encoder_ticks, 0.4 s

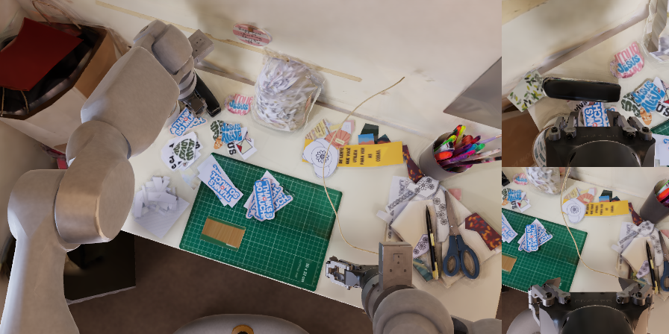R joints 35 19 -89 142 143 -14 70, 321 -215 172, 35 1 -94, 2 -100 0, 94. L joints -24 -92 141 -37 -123 42 37, 649 119 22, 5 -5 -100, -69 -72 0, 45. Camera 267 -24 1103, 22 1 -97, 3 -100 0
2446,2270,1038,3667,3676,1886,2844,94,1774,1006,3651,1628,653,2521,2468,45

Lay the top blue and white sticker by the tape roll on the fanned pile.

2446,2270,1038,3667,3676,1886,2844,94,1786,1007,3651,1633,651,2518,2462,44
